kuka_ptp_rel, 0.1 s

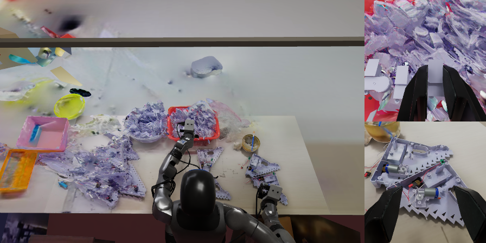R joints 60 -68 -12 -24 74 -26 -12, 164 -360 87, 85 -26 -46, -29 -96 1, 58. L joints -77 17 -34 44 -62 38 36, 476 35 101, 82 -9 -56, -9 -100 3, 15. Camera -120 45 1102, 54 3 -84, 5 -100 -1

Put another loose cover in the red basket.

R: GRIP(59.4)
L: PTP_REL {A1 0.22, A2 0.00, A3 -0.21, A4 0.03, A5 0.27, A6 -0.52, A7 -0.36}
L: GRIP(0.0)
